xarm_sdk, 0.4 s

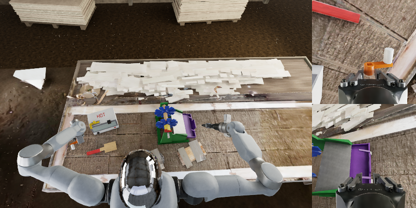R 487 -450 176, 48 39 -79, 5 -91 -42, 27. L 449 545 63, 12 33 -94, -48 85 23, 28. Camera -109 -34 1412, 54 -3 -84, -4 -100 2
right.set_servo_cartesian([486.5, -449.6, 175.7, -151.9, -26.9, -10.5])
right.set_gripper_position(228)
left.set_servo_cartesian([449.1, 545.1, 62.6, 166.1, 15.0, -154.2])
left.set_gripper_position(232)

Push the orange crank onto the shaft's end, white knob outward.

right.set_servo_cartesian([486.5, -449.4, 175.6, -152.0, -26.9, -10.5])
right.set_gripper_position(236)
left.set_servo_cartesian([451.1, 543.0, 69.3, 166.5, 15.2, -154.2])
left.set_gripper_position(0)
